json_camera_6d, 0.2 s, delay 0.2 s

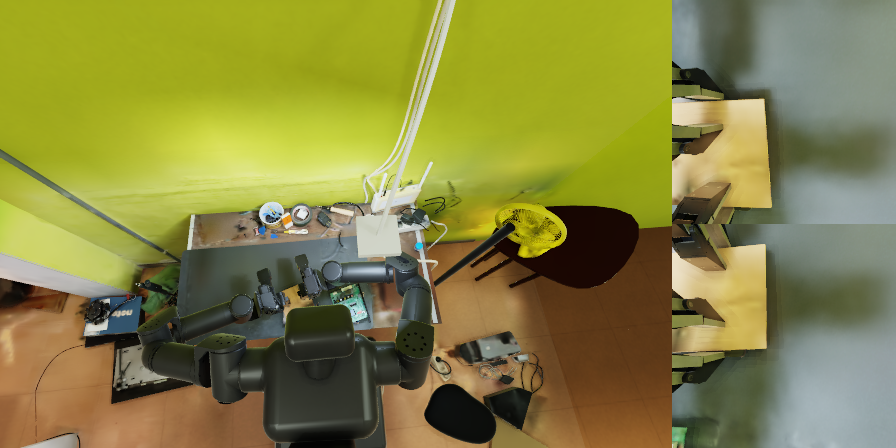R -121 299 1305, -16 44 88, 92 -26 29, 26. L -219 338 1289, 14 35 93, 92 -39 0, 27. Camera 1352, 1 -40 -92
{"right": {"position": [-0.121, 0.299, 1.305], "rotation": [-0.357, -0.860, 0.365, 0.921, -0.259, 0.291], "gripper": 0.026}, "left": {"position": [-0.219, 0.338, 1.289], "rotation": [-0.359, -0.854, 0.376, 0.922, -0.386, 0.004], "gripper": 0.027}}

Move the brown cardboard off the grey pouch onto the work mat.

{"right": {"position": [-0.125, 0.307, 1.310], "rotation": [-0.366, -0.855, 0.367, 0.916, -0.261, 0.305], "gripper": 0.024}, "left": {"position": [-0.216, 0.340, 1.297], "rotation": [-0.358, -0.856, 0.373, 0.922, -0.388, -0.007], "gripper": 0.024}}
